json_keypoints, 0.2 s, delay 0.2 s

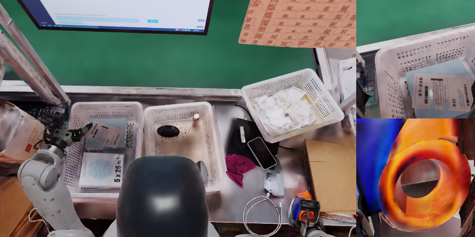R 135 -573 34, 46 -16 -88, -11 -99 12, 107. L 460 357 307, 93 -24 -26, -25 -97 0, 121. Camera 42 -32 1259, 41 0 -91, 3 -100 1
{"right": {"points": [80.3, -554.2, 139.0, 142.2, -510.4, 26.3, 127.9, -635.7, 41.4]}, "left": {"points": [347.5, 386.1, 338.3, 442.3, 289.3, 306.8, 477.0, 425.6, 306.7]}}

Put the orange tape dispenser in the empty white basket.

{"right": {"points": [83.9, -538.3, 165.9, 143.8, -515.1, 55.6, 133.8, -600.6, 66.4]}}
